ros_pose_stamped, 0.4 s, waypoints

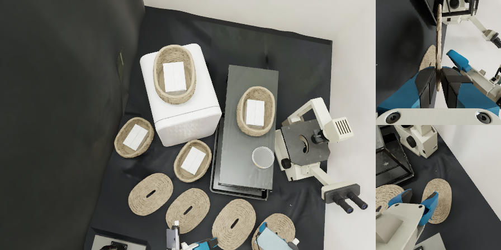R 206 -409 116, 52 -37 -77, -51 -86 7, 73. L 144 -166 128, 46 -84 -29, 15 -25 96, 6. Camera 306 -25 1232, 28 4 -96, 16 -99 0
right_pose: {position: {x: 0.2059, y: -0.4090, z: 0.1156}, orientation: {x: 0.909, y: -0.236, z: 0.320, w: 0.122}}
right_gripper: {position: 0.0734}
left_pose: {position: {x: 0.1442, y: -0.1662, z: 0.1278}, orientation: {x: 0.777, y: 0.203, z: 0.147, w: 0.578}}
left_gripper: {position: 0.0063}

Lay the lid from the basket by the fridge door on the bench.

right_gripper: {position: 0.0724}
left_pose: {position: {x: 0.1358, y: -0.1699, z: 0.0652}, orientation: {x: 0.806, y: 0.207, z: 0.133, w: 0.539}}
left_gripper: {position: 0.0012}
